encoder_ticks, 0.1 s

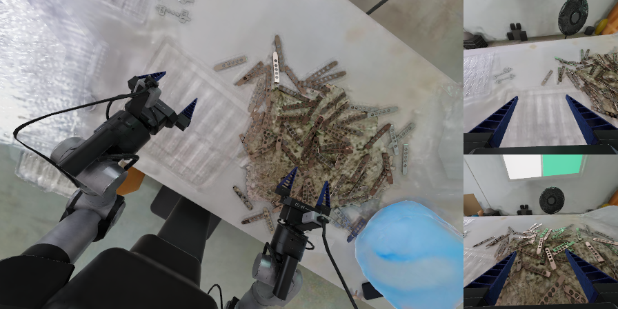R joints 11 -18 5 -134 -10 40 -80, 435 -222 181, 95 13 -29, 13 -99 -4, 103. L joints -9 8 8 -138 14 84 92, 444 229 200, 82 -10 -56, -12 -99 0, 103. Camera 449 70 756, -15 -10 -98, 54 -84 0
2177,1841,2104,520,1929,2505,1135,103,1950,2142,2141,477,2204,2999,3096,103

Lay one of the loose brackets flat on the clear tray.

2177,1841,2104,520,1929,2505,1135,103,1942,2153,2144,509,2228,2979,3114,63
